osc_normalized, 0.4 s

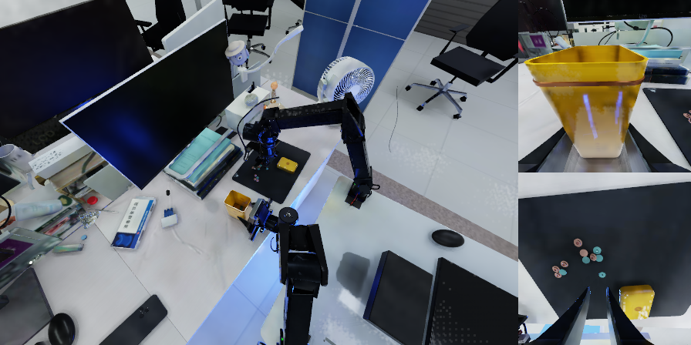R 380 -185 45, -2 1 -100, -4 -100 -1, 23. L 343 42 38, 98 12 -15, 12 -99 0, 58. Camera 153 222 735, 29 -44 -85, -83 -55 0

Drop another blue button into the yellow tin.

[-0.002, -0.006, -0.013, -0.007, 0.003, 0.004, 0.46, 0.000, -0.001, 0.000, 0.010, -0.008, -0.004, 0.60]
